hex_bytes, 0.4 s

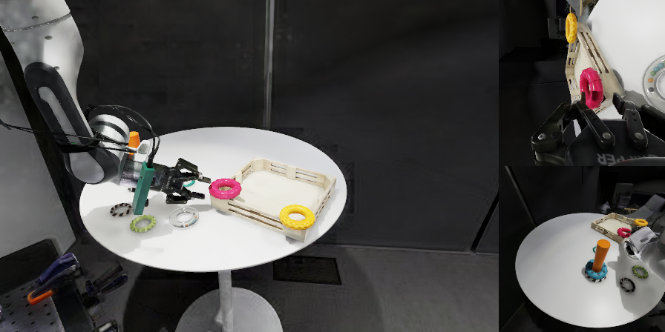R -126 443 670, 92 37 16, -36 93 -5, 53. Camera 520, 0 48 88, 100 0 0

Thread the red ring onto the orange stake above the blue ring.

8027D786F80080080065A
